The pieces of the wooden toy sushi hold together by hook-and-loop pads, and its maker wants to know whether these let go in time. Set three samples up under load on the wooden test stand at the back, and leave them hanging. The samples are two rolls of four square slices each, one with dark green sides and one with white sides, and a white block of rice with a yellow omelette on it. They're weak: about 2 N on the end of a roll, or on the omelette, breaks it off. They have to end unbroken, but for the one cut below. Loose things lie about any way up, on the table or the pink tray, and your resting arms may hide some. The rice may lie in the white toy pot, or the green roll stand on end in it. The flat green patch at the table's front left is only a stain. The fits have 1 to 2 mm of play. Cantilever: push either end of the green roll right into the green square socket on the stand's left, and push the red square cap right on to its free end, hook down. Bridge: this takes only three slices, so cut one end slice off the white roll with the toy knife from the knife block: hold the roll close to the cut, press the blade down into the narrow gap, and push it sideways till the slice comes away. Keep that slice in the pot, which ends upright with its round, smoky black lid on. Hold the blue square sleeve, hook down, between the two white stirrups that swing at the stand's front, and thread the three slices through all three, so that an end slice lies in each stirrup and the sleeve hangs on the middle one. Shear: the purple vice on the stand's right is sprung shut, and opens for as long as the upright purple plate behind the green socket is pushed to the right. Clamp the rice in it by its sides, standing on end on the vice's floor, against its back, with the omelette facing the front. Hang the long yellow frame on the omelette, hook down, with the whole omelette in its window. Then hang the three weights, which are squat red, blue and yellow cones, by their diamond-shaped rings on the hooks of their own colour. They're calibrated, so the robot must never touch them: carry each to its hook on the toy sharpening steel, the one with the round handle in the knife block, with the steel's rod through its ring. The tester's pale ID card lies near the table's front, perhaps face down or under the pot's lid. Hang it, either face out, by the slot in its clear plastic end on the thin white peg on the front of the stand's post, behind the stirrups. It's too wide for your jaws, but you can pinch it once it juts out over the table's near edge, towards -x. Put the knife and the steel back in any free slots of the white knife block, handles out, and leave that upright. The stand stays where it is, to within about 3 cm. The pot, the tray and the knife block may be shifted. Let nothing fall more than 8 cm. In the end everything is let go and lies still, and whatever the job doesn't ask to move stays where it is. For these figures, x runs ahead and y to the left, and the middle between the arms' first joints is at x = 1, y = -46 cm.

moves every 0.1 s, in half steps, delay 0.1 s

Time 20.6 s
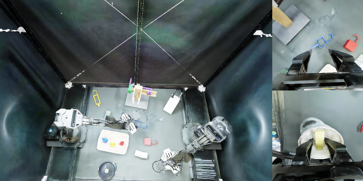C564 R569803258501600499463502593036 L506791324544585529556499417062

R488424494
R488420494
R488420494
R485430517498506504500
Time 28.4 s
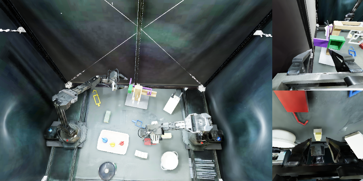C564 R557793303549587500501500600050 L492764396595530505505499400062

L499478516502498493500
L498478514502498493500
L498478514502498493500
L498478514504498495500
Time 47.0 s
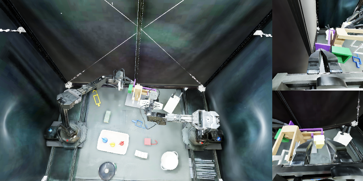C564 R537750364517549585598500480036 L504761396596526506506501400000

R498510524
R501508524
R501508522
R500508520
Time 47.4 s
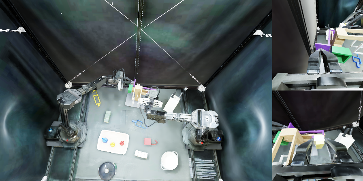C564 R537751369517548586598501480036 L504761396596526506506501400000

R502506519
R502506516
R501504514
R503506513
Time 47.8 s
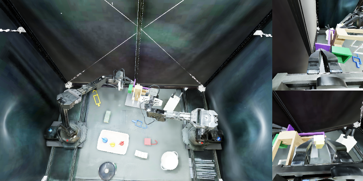C564 R537752372517548586598502479036 L504761396596526506506501400000

R503506513
R502504509
R501504504
hold
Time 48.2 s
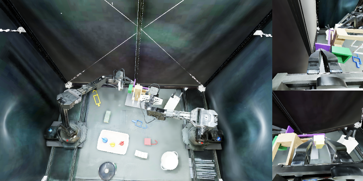C564 R538752374517548586598502479036 L504761396596526506506501400000

hold
hold
hold
hold
hold
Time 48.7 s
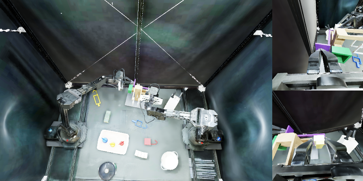C564 R538753374517548586598502480036 L504761396596526506506501400000

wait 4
R500502503
R499506506
R499506506
R500506507
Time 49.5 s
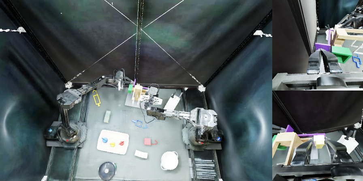C564 R537753374517548586598501480036 L504761396596526506506501400000

R501506504
R501508504
R502506503
R501506502
R502506503
R502506503
R502506503
R502506503
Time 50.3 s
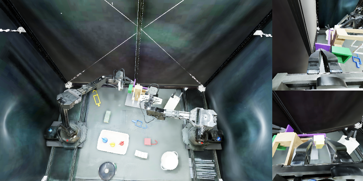C564 R537754375517548586598501481036 L504761396596526506506501400000

R501506502
R501506502
R501506502
R501504502
R501504502
R501504502
R501504502
R501504502
R501504502
R501504502
R501504502
R501504502
R501506504
R501508504
R501508504
R502508503
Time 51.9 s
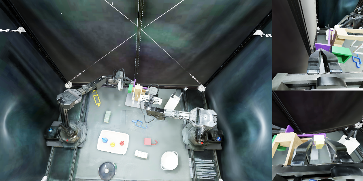C564 R537754375517548586598502480036 L504761396596526506506501400000

R502508503
R501508504
R501508504
R501508504
R501508504
R501508504
R501508504
R501508504
R501508504
R501508504
R501508504
R501508504
R501508504
R501508504
R501508504
R501508504
R501508504
R501508504
R501508504
R501508504
R501508504
R501508504
R501508504 L494500499
R501508504 L488502501
R501508504 L482500503
R501508504 L474500505
R501508504 L460500508
R501508504 L451496512
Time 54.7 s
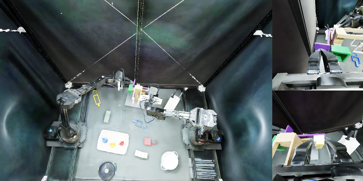C564 R537754375516548586598502480036 L503762395596526505505500400000

R501508504 L457492516
R501508504 L452490526503494500500
R501508504 L450490531503492500500
R501508504 L452488526502492499500
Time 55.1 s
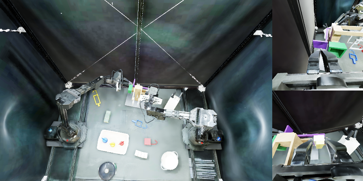C564 R537754375516548586598502480036 L500763394596527502503499400000

R501508504 L454490525502492499500
R501508504 L455488524502494499500
R501508504 L457490526503494500500
R501508504 L457488526504494499500
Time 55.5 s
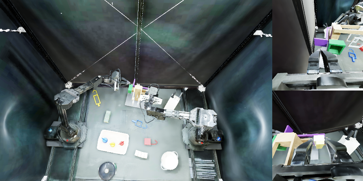C564 R537754375516548586598502480036 L497762395596527502503499400000

R501508504 L460490523502492499500
R501508504 L466490521502492499500
R501508504 L472490519502492499500
R501508504 L473488521502492499500
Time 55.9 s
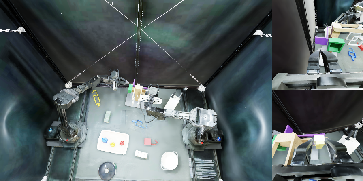C564 R537754375516548586598502480036 L494763396596527503503499400000

R501508504 L474490522502494499500
R501508504 L474488522502494499500
R501508504 L474490522503492500500
R501508504 L474490522503492500500
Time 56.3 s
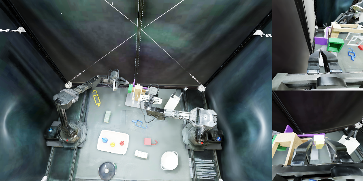C564 R537754375516548586598502480036 L494762395596526502503499400000

R501508504 L475490524502492499500
R501508504 L476488521502492499500
R501508504 L476490521502492499500
R501508504 L474490522502492499500
R501508504 L474490522502492499500
R501508504 L476490521502494499500
R501508504498500497514 L476490521502494499540
R501508504498500497512 L476490521502492499540
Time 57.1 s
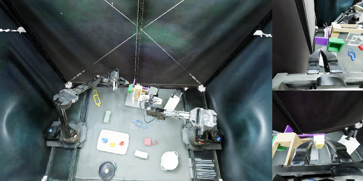C564 R537754375516548586598502480039 L494762395596526502503499400006

R504508502498500497507 L475492524502492499540
R504508502 L474490525503492500521
R504506502 L474490522503492500509
R503508500 L475490524503492500500
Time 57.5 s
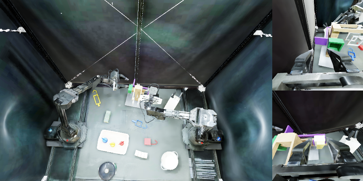C564 R537754375516548587598502481048 L494762395596526502503499400052

R503508500 L476490521502492499500
R504508499 L476488521502492499500
R504508499 L474490522502492499500
R501492489 L469494512503500500500
R498476474 L465500497506508501500
R494460459 L460506490507514502500
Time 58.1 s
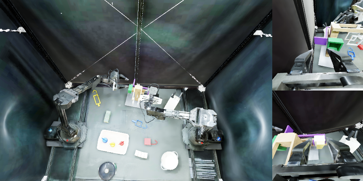C564 R537754375517548586598501480048 L494763394596527500500500400053

R486444453 L457510487505516504500
R478428454506492508500 L455516484504520505500
R471418459511490514500 L454520482505522506500
R458414462515486513500 L451524479506524505500
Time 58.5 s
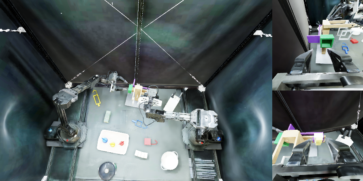C564 R536748369517547587598499481048 L490764388595529487485503401053

R448414465520484513500 L453524478506526505500
R461436472514488509500 L464518495502514503500
R452448474513488507500 L463516498502514503500
R441452472516488508500 L462514494505518504500
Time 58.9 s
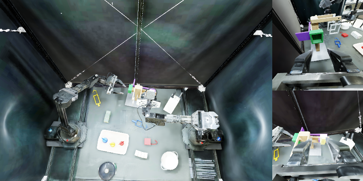C564 R529738364508539592599505489048 L486768381591532472469505405053

R438456472516486505500 L462514494505518504500
R427464468516484505500 L462516496507516502500
R421468470518484504500 L462518494505518504500
R416470469519484505500 L460518493505520504500
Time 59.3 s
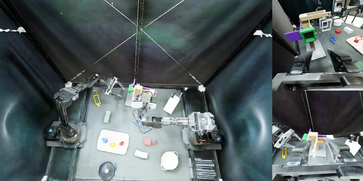C564 R518733360501530595600507497048 L483771376585535460455507411053

R414476467519484505500 L461518492505520504500
R414482470520482507500 L461518492505518504500
R412488471520482507500 L462518494505518504500
R439486476513488507500 L468512502502510503500
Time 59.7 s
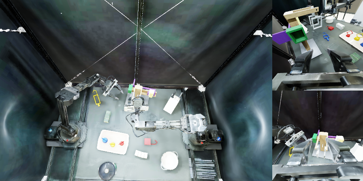C564 R504733357492519598600507507048 L479774370576538448441509420053

R443496478513488507500 L471512502502510503500
R437506480516488508500 L469514499504514502500
R426516476519484508500 L467516493504518502500
R431528480519484508500 L468518492504518505500
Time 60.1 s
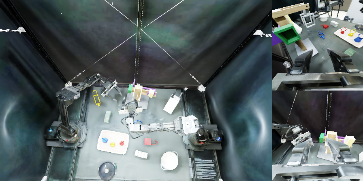C564 R493736355485509598599507515048 L475776367569541441432509427053

R439536483518486507500 L470516490504520505500
R446542486518486507500 L471516489505520504500
R456548491516488508500 L472516486504522502500
R465550494513488507500 L470518490502522503500
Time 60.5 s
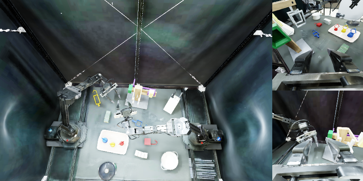C564 R483747353476499597597506524048 L472779363559544432422509438053

R473544498512490506500 L474516492502518503500
R481546502512490506500 L471518492504520505500
R489554506511490504500 L467520487504526505500
R494544509508494504500 L465524487504530505500
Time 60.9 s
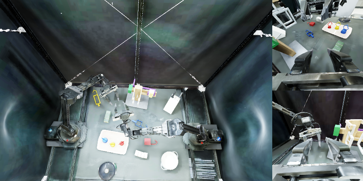C564 R477758352469491595595506532048 L468782359547547425413508451053

R497536510507494502500 L465522487504530505500
R499512506505498504500 L464522492504530505500
L465522494504530505500
R502486499 L464522495502530506500
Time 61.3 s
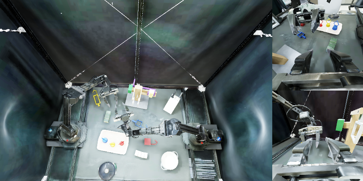C564 R476766354465488593593505536048 L464786355529550418405507471053

R503482498 L465522497502530506500
R503482498 L466522501501530504500
R503482498 L465522504499530506500
R502482499 L472512506499518506500
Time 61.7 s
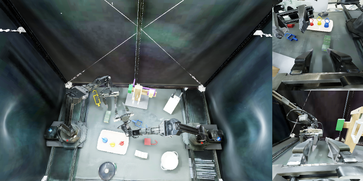C564 R476767354465488593593504536048 L459790353510552415400504491053

R502482499 L475512507498516504500
R502482499 L474512509500514503500
R502482499 L474512509500516503500
R502482499 L479508509500510503500
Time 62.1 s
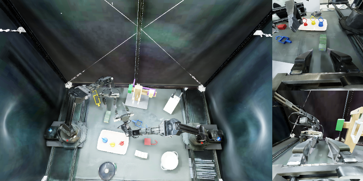C564 R477767354465487593593504535048 L456792352497552414400502504053

R502482499 L482508509498510501500
R502482499 L479510509497512502500
R500484497 L477512510497514502500
R500486497 L480508510497508502500
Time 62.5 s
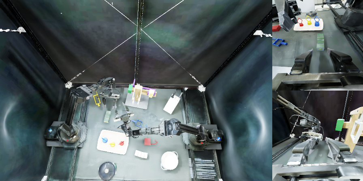C564 R477766354466487593594504535048 L454794352489551415401501513053

R500486497 L486502511
R499486498 L487500510
R499486498 L489500511
R499486498 L489500511
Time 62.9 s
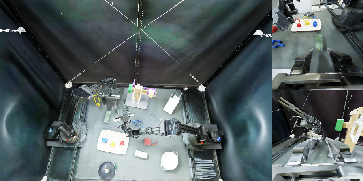C564 R477766354466487593594505535048 L454794352485550415401500517053

R499486498 L489500511
R499486498 L490500510
R499486498 L490500510
R498488497 L490498510
R498490497 L490498510
R499494498 L490498510
R499496498 L490498510
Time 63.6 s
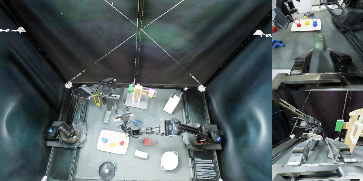C564 R477765354466487593594505535048 L454794352485550415401500517053

R500496500 L490498510
R500496500 L492500509
R500496500 L492500509
R500496500 L493500508
R500496500 L495500504
R500496500 L495500504
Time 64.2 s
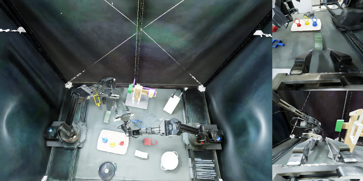C564 R477765354466487593594506535048 L453794353486550414401500516053

L495500504
L495500504
L495500504
L495500504
L495500504
L495500504
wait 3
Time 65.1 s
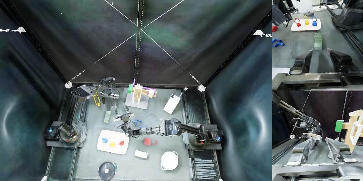C564 R477765354466487593594506535048 L452794353486550414401500516053

hold
L502510493516502498500
L503518488529504495500
L505520484538504494500
L509522478540506492500
L506522475526506495500
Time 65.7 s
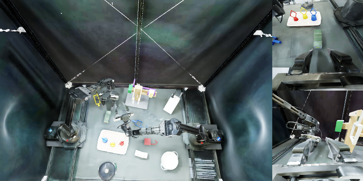C564 R477765354466487593594506535048 L452798353487563423401500516053

L502520476515504496500
L500516480509502498500
L499514483507502500500
L502510483
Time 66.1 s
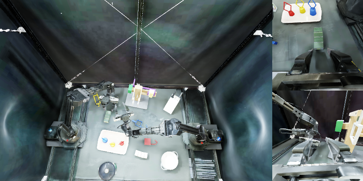C564 R477765354466487593594506535048 L452802350487570429402500517053

L501508484
L501508484
L501510484
L502506486
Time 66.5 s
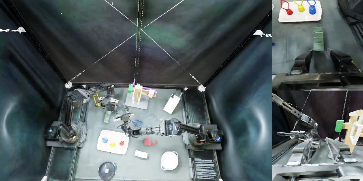C564 R477765354466487593594506535048 L452804348487571430402499518053

L503502488
L503498490
L504498492
L505498494
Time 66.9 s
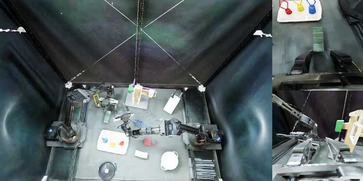C564 R477765354466487593594506535048 L452805347487571430402499518053

L504498495
L504496495
L504496492
L505498494
L504496495
L504496495
L504496492
L505498494
L504496495
L504496495
L504496492
L505496494
L504496492
L505496494
L504496492
L504496492
L504496492
L505496494
L505496494
L502498496
L502498496
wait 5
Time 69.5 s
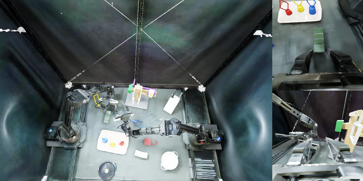C564 R477765354466487593594506535048 L452804346487571431402500519053

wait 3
L500500500500500500495
L500500500500500500495
L500500500500500500495
L500500500500500500495
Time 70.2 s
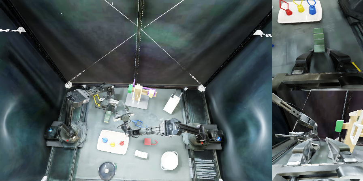C564 R477765354466487593594506535048 L452804346487571431402500519049

L500500500500500500495
L500500500500500500495
L500500500500500500495
L500500500500500500495
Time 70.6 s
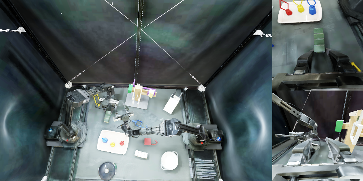C564 R477765354466487593594506535048 L452804346487571431402500519042

L500500500500500500495
L500500500500500500495
L500500500500500500495
L500500500500500500495
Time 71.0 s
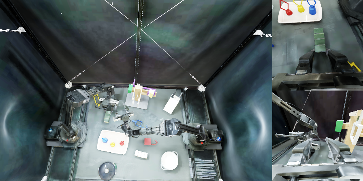C564 R477765354466487593594506535048 L452804346487571431402500519037

L500502500500500500495
L500500500500500500495
L500480500500500500508
L500460500
